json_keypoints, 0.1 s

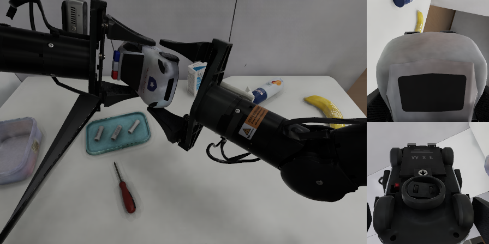R 252 9 280, 61 79 5, -28 27 -92, 100. L 292 48 277, 27 -90 -34, 29 -26 92, 79. Camera 3 -15 465, 66 -2 -75, -2 -100 1
{"right": {"points": [177.9, -85.7, 274.4, 268.2, -7.4, 335.1, 235.1, 24.9, 224.6]}, "left": {"points": [260.0, 155.8, 316.8, 306.8, 34.8, 322.3, 277.8, 60.2, 230.8]}}

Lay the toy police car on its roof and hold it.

{"right": {"points": [177.9, -85.9, 273.6, 269.0, -7.6, 333.2, 235.0, 24.4, 222.9]}, "left": {"points": [260.0, 155.9, 316.8, 300.8, 40.1, 303.2, 283.8, 54.9, 249.7]}}
